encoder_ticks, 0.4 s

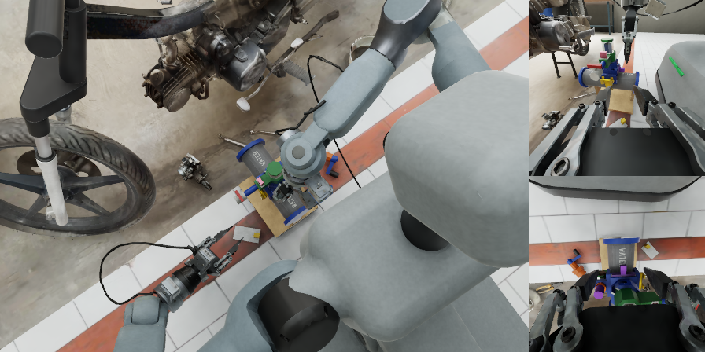R joints 13 74 -85 115 -21 -11 -69, 216 32 244, -3 4 -100, -8 100 4, 82. L joints 97 -16 -5 -90 -42 -46 45, 199 227 262, 22 -93 -31, -97 -24 3, 40. Camera 48 229 1376, 21 -13 -97, -53 -84 0
2199,2895,1084,3355,1806,1924,1258,82,3147,1864,1989,1020,1574,1524,2557,40

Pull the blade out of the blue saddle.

2237,2730,1089,3482,1774,1975,1340,101,3239,1862,1880,1013,1558,1522,2591,101
